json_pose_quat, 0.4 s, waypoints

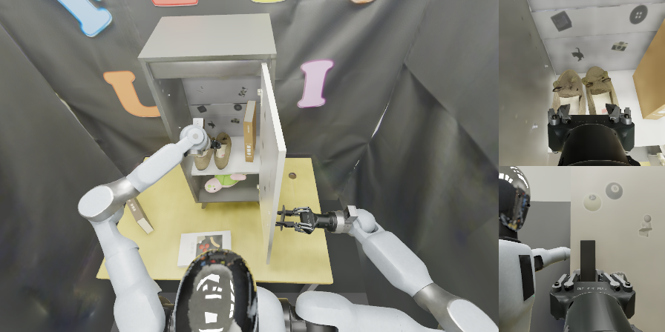R 290 -144 525, 0 99 17, 100 0 0, 30. L 706 144 447, 63 -2 -77, -3 -100 0, 74. Camera -71 -62 1250, 63 2 -78, 0 -100 -2
{"right": {"position": [0.290, -0.144, 0.525], "rotation": [0.541, -0.455, -0.456, -0.541], "gripper": 0.030}, "left": {"position": [0.706, 0.144, 0.447], "rotation": [0.006, 0.941, -0.016, 0.337], "gripper": 0.074}}

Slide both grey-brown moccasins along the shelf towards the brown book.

{"right": {"gripper": 0.000}, "left": {"position": [0.728, 0.145, 0.399], "rotation": [0.004, 0.935, -0.009, 0.354], "gripper": 0.075}}
